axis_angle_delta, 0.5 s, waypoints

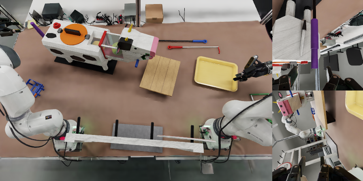R 303 -636 222, -26 96 -12, -22 -18 -96, 31. L 623 794 368, 38 -82 -42, 91 42 1, 59. Camera -85 10 1040, 35 2 -94, 0 -100 -2

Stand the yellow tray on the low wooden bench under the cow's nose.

right position: 6.2 -16.9 -11.4; rotation: -0.72 -0.32 -0.62 33.6; gripper: 3.0
left position: 0.0 0.0 0.0; gripper: 5.9
